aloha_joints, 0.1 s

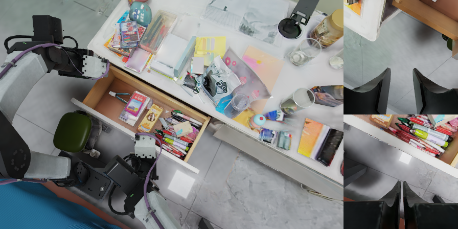R joints 77 108 56 -15 29 45, 146 85 257, 56 22 -80, 41 -91 4, 4. L joints 30 92 62 -38 9 99, 315 449 349, 39 4 -92, -87 -31 -38, 36. Camera 153 -3 1028, 22 12 -97, 47 -88 0
[0.517, 1.611, 1.077, -0.663, 0.157, 1.733, 0.41, 1.338, 1.882, 0.977, -0.255, 0.515, 0.788, 0.04]

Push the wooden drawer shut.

[0.517, 1.611, 1.077, -0.663, 0.157, 1.733, 0.41, 1.431, 1.952, 0.905, -0.159, 0.647, 0.989, 0.04]
